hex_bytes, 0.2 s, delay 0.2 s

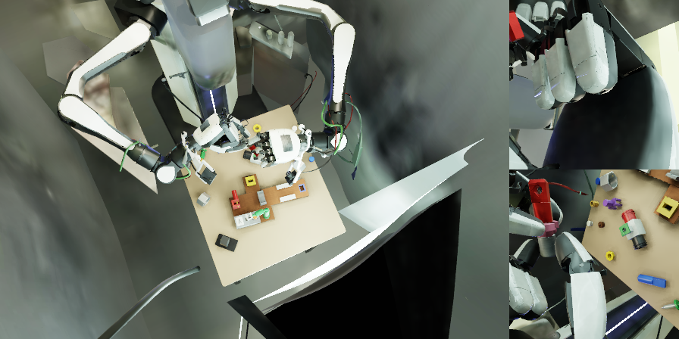R -29 1208 442, 60 69 41, -42 70 -57, 16, tips 44 94 64, 45 52 70, 22 75 5, 35 74 -9, 46 75 -28. L -10 1205 422, -75 34 57, -59 -73 -34, 25, tips 39 -99 72, 39 -47 74, 22 -73 14, 36 -74 -2, 51 -73 -16. Camera 1452, 0 96 28, 100 0 0

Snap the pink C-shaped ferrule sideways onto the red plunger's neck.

7F67F48038087FB7F9A807FC83980F8037DB80C8008008008008008008008008007DE7FC7F3800800800DB7800800800800800800800800800800800800800800800
